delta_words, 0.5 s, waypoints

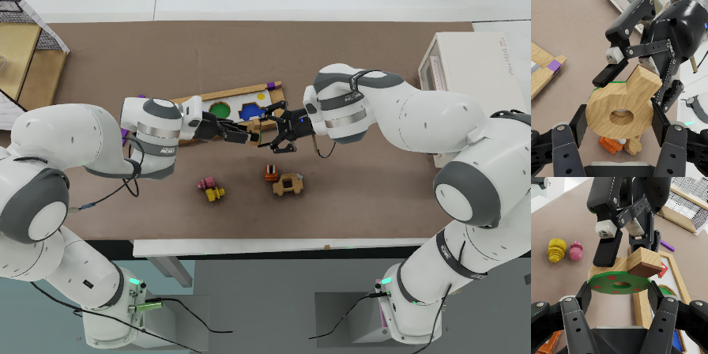R -23 1064 618, -89 46 1, -18 -37 91, 66. L -42 1057 614, 89 45 9, 37 -59 -71, 66. Camera 1200, 0 91 42, 100 0 0

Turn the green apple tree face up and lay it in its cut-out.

R left 1 up 1 away 1 tipaway 0 close 40 L right 1 near 2 tipaway 0 open 12
